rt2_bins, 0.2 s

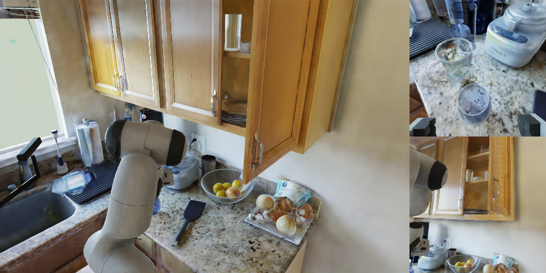R 423 394 206, 36 51 -78, 80 -60 -3, 77. Camera -247 -493 938, 70 59 -40, 64 -77 0

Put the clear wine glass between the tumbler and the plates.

0 126 134 120 127 128 129 0
